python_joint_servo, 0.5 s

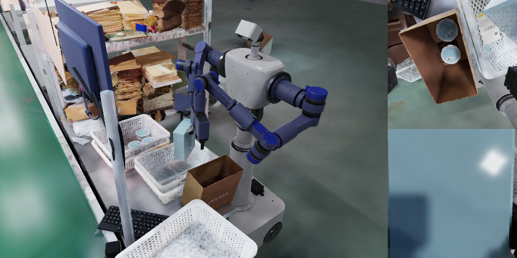R joints -48 120 64 -100 -5 129 -1, 435 21 394, 30 21 -93, 58 -82 0, 60. L joints -2 82 -25 -83 -89 115 -56, 475 182 407, -1 0 -100, -33 -94 0, 82. Camera 1080 1033 1188, -46 -68 -56, -83 56 0
right.servo_j([-0.834, 2.099, 1.123, -1.752, -0.085, 2.247, -0.015])
right.gripper.move(0.060)
left.servo_j([-0.033, 1.434, -0.433, -1.451, -1.559, 2.009, -0.979])
left.gripper.move(0.082)

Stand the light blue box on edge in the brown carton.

right.gripper.move(0.019)
left.servo_j([-0.204, 1.622, -0.390, -1.150, -1.617, 1.992, -1.593])
